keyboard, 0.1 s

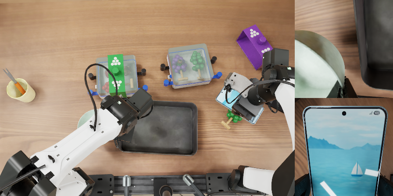R 300 786 228, -15 99 5, 59 5 80, 71. L -115 793 139, -24 97 4, 95 25 -21, 5. Camera 902, -1 95 30, 100 1 0

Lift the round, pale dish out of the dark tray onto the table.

R> d19 f6 s17 i1 e4 x6 L> a26 f3 s1 q2 x5
